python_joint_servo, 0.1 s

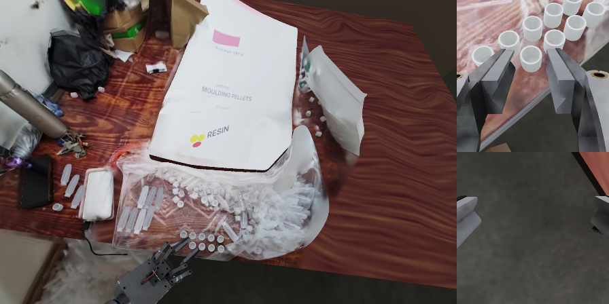R joints 135 -26 -88 -123 83 131 13, 312 -481 148, 29 -4 -96, 60 -77 21, 83. L joints 13 94 33 -48 -48 15 -67, 553 -82 20, 47 -56 -68, -76 -65 0, 28. Camera 527 -132 651, 46 -12 -88, -8 -99 9
right.servo_j([2.357, -0.457, -1.537, -2.144, 1.449, 2.280, 0.228])
right.gripper.move(0.083)
left.servo_j([0.221, 1.642, 0.570, -0.829, -0.844, 0.256, -1.173])
left.gripper.move(0.028)

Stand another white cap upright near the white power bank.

right.servo_j([2.357, -0.462, -1.539, -2.150, 1.448, 2.282, 0.236])
left.servo_j([0.220, 1.646, 0.574, -0.824, -0.851, 0.254, -1.171])
left.gripper.move(0.011)
